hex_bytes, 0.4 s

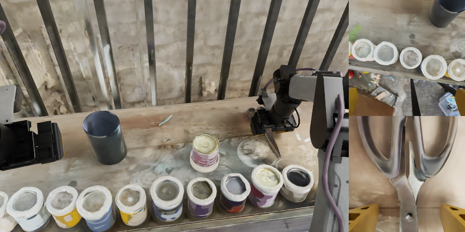R 296 666 610, -4 96 27, 99 0 13, 59. L -258 375 288, -13 88 45, 96 0 27, 94. Camera 679, 0 70 71, 100 0 0

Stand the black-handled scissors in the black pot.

8E080A7917ED8947C5000800800800800800800000
